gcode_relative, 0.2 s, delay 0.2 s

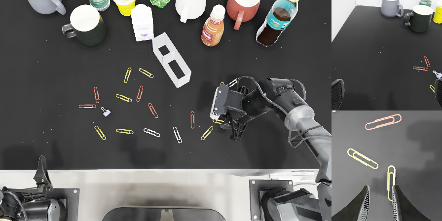R 226 -173 48, -8 33 -94, 95 -26 -17, 23. L 108 314 202, 86 6 -51, 9 -100 3, 99. Camera 54 -5 893, 24 -1 -97, -3 -100 0

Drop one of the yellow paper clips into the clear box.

T1 G91 G1 X0.1 Y0.4 Z-0.3 A0.0 B0.0 C0.0 S21.5
